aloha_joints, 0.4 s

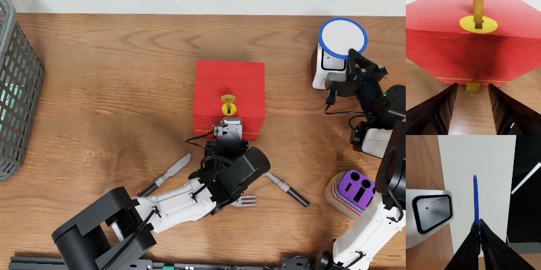R joints -19 120 52 69 -34 -89, 513 -343 161, 97 23 1, -1 0 100, 5. L joints -54 101 51 2 -42 -40, 317 -27 95, 83 -5 -55, -3 -100 3, 51. Camera 27 26 893, 35 1 -94, 0 -100 -1
[-0.949, 1.766, 0.885, 0.043, -0.726, -0.692, 0.56, -0.333, 2.088, 0.902, 1.203, -0.590, -1.559, 0.05]

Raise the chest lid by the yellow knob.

[-0.931, 1.804, 0.888, 0.080, -0.706, -0.651, 0.55, -0.333, 2.088, 0.902, 1.203, -0.590, -1.559, 0.00]
